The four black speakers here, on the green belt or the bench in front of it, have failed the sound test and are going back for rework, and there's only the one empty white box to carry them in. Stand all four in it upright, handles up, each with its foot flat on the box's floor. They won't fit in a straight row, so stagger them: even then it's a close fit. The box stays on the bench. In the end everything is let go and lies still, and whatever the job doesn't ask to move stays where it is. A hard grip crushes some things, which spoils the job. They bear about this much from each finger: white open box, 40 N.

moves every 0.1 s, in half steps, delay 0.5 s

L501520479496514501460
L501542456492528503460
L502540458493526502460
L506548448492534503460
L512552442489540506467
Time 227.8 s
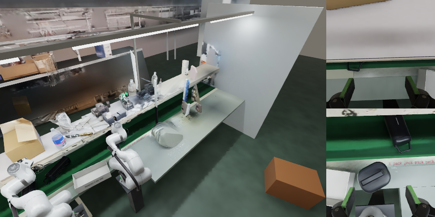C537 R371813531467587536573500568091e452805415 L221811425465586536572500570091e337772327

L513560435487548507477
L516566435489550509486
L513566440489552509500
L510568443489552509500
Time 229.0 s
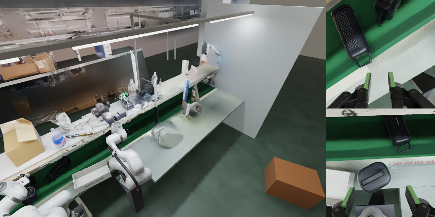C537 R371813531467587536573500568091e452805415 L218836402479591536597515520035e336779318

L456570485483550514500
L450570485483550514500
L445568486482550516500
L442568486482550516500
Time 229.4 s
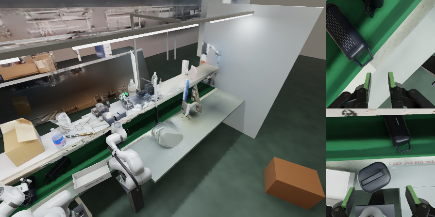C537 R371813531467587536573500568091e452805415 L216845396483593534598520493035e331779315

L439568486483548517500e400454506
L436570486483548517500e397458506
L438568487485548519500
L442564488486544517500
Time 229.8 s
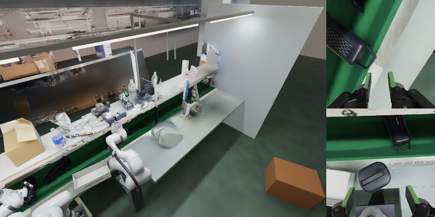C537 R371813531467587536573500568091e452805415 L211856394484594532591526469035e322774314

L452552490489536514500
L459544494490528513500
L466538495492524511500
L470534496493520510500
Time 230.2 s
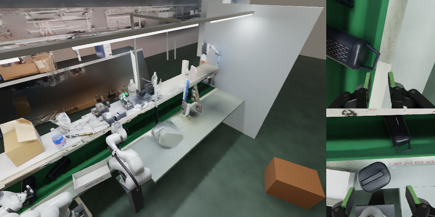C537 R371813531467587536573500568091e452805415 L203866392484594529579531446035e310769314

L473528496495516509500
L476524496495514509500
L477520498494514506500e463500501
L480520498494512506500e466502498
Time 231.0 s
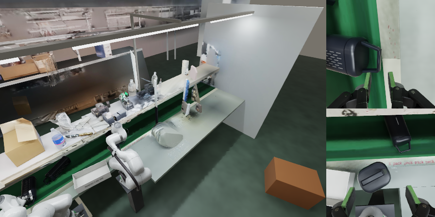C537 R371813531467587536573500568091e452805415 L196878392482594529560534428035e293763317

L489502497499504504500
L490502499
L490500499
L490502499
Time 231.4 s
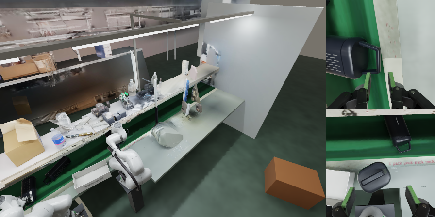C537 R371813531467587536573500568091e452805415 L194881392481594528557534425035e290764316

L493502499
L494502500
hold
hold
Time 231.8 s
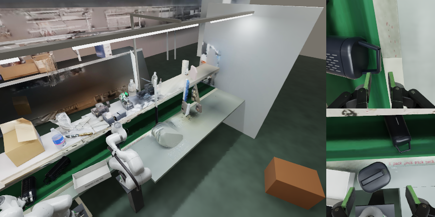C537 R371813531467587536573500568091e452805415 L194881392481594528556534424035e289764316

hold
hold
hold
hold
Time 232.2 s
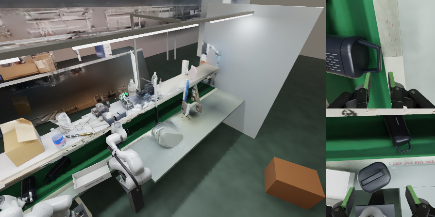C537 R371813531467587536573500568091e452805415 L193881392480594528554534423035e288764317

L502526513
L502552527
L506562531
L501566528
L492560520493496499500
L486554512493494499500
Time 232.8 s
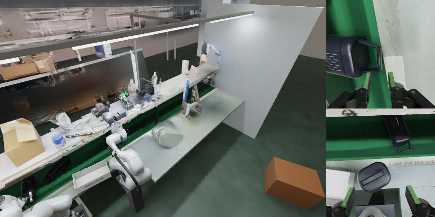C537 R371813531467587536573500568091e452805415 L193881392480594528554535423035e287763317

L485542507494494500500e434490548
L487532504494494500500e448496536
L489526503497494500500
L490522504
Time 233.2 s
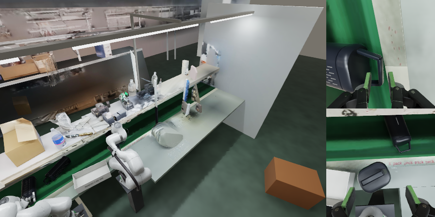C537 R371813531467587536573500568091e452805415 L193890397481593531552536423035e277761322

L493520504
L494514506
L496514507
L496514507
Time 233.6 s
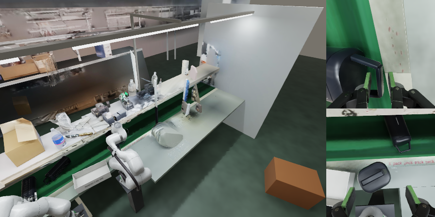C537 R371813531467587536573500568091e452805415 L192897398480594528552535422035e266760329

L497514506
L497510503
L497504503
hold
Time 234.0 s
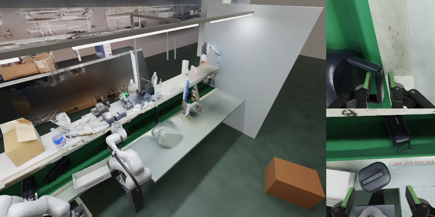C537 R371813531467587536573500568091e452805415 L191900399480594528552535422035e262761331

hold
L501500501500494497466
L501500501500494497466
L501500501501496499468
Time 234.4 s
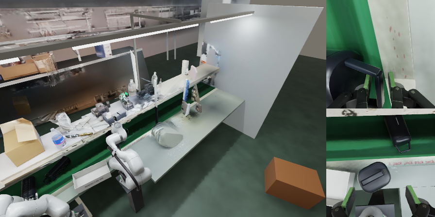C537 R371813531467587536573500568091e452805415 L191902399480594528552534422035e259761332

L501500501500498500478
L503500503500498500487
L503500503500498500487
L501500501500500500487
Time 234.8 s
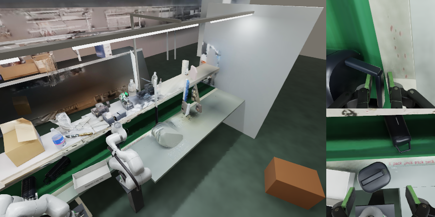C537 R371813531467587536573500568091e452805415 L190902399480594528553534422027e259761332

hold
hold
hold
hold
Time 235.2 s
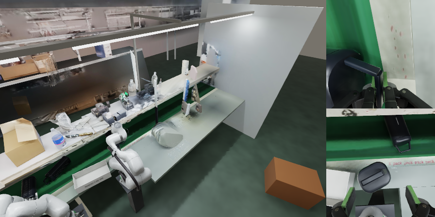C537 R371813531467587536573500568091e452805415 L190902399480594528554534423013e259761332

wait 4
L508476491499498499490
L517452483
L523416470494496494490
L530392454490496493490
L533374446489494492490e684512416
L533356448489494492490e688538400
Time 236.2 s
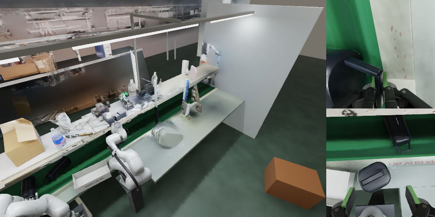C537 R371813531467587536573500568091e452805415 L190902399480594528554534423013e260761332

L532340456494494492490
L529330461498494493490
L530326465501494493490
L530324465501496493490
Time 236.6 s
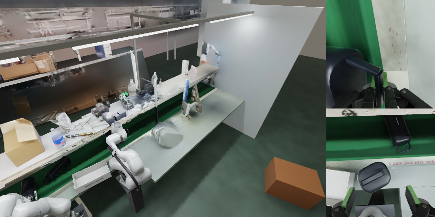C537 R371813531467587536573500568091e452805415 L194892397483596522558528423013e273758329

L530326465500496492490
L529328464497496492490
L526346467498498493490
L526364470498498493490
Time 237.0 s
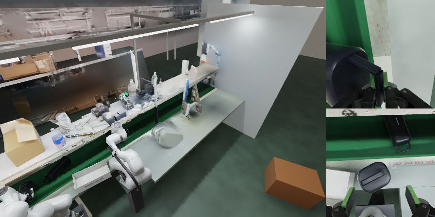C537 R371813531467587536573500568091e452805415 L198874390488599511563516424015e293760321

L523376473500498494490
L521380476500498494490
L519370477500498494490
L519358477499498496490
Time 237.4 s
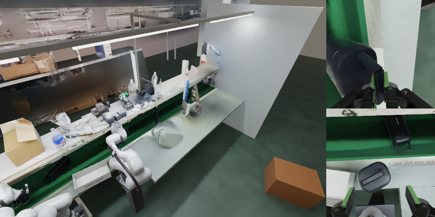C537 R371813531467587536573500568091e452805415 L202853386492599506567510427016e305766315

L517382483
L511412488
L510440493
L508454497506504500490
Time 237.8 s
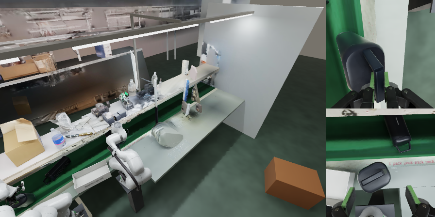C537 R371813531467587536573500568091e452805415 L205840382496600503570505428018e307767314

L507456501506504500490
L508458500506504500490
L508464497506504500490
L507474493
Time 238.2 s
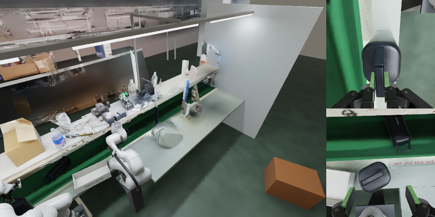C537 R371813531467587536573500568091e452805415 L206829380497600500571502430018e308766315

L507488493
L506498494
L503504497
L501506501
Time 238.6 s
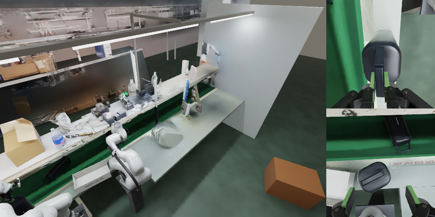C537 R371813531467587536573500568091e452805415 L206826381497600501571503430018e308767315

L500506503
L500506503
L500506503
L499504501
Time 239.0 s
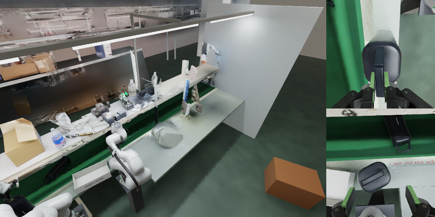C537 R371813531467587536573500568091e452805415 L207823380498600503570504429018e309768315

L499504501
hold
hold
L496500501
L496500501
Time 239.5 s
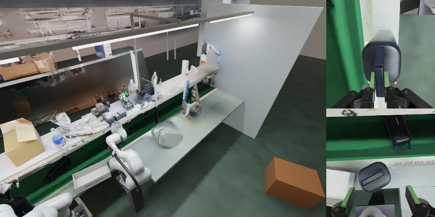C537 R371813531467587536573500568091e452805415 L207823380498600503570504428018e310768315

L516492521499502501490
L538484542
L539484543
L552482550500502503490
L560480550
L568478554501502501490
L576474556
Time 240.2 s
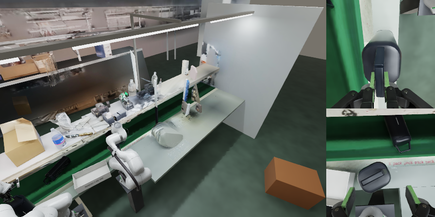C537 R371813531467587536573500568091e452805415 L208823381498600503569503428018e310768315

L578472558503504500490
L578472558
L576472559501504501490
L576472559
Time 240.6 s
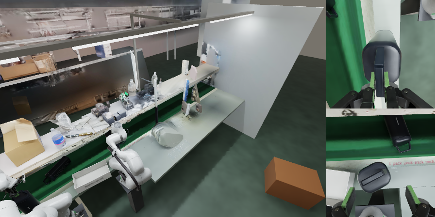C537 R371813531467587536573500568091e452805415 L214821390496600502567504426018e311767316

L575472558501502501490
L575472558503502500490
L575472558503504500490
L572472555
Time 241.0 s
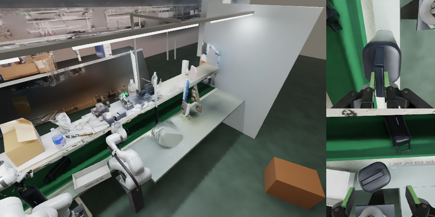C537 R371813531467587536573500568091e452805415 L224817399496600503565505424018e312768316

L572470555500502500490
L572470555500502500490
L569468555
L568468557501502499490
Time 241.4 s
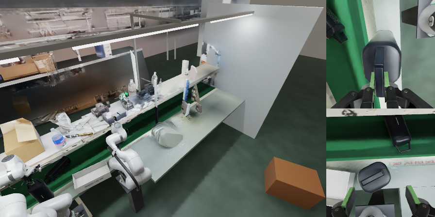C537 R371813531467587536573500568091e452805415 L235813410494600503563506422018e312768315

L566466561
L562466562500502497490
L562466565
L562468568500500500490
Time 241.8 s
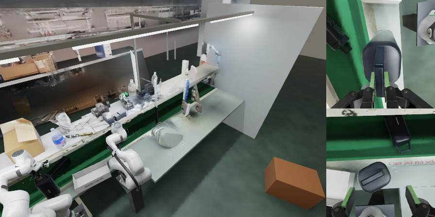C537 R371813531467587536573500568091e452805415 L246811419493600504560508420018e310767316

L561470570500500500490
L561474572501500499490
L562476574503500497490
L559478574503500497490
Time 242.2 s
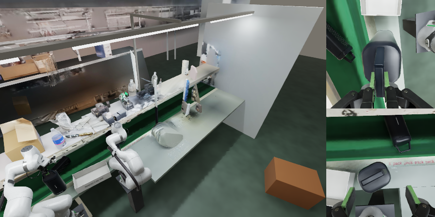C537 R371813531467587536573500568091e452805415 L257808428493600505558508419018e308765317

L561480575
L562480574503500500490
L558480570
L541480553
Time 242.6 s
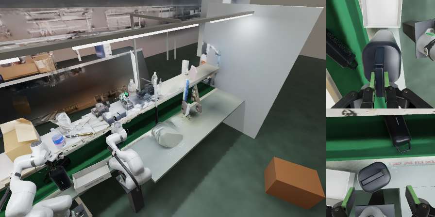C537 R371813531467587536573500568091e452805415 L267807437493600505556508417018e306761322

L532480545503498497490
L525480541
L523480536e496486527
L522480535e498488523
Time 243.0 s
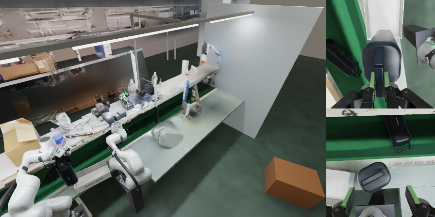C537 R371813531467587536573500568091e452805415 L278807447493600505553508416018e304757327

L519480529
L510480524504496499490
L506480523504496499490
L503480520504494499490
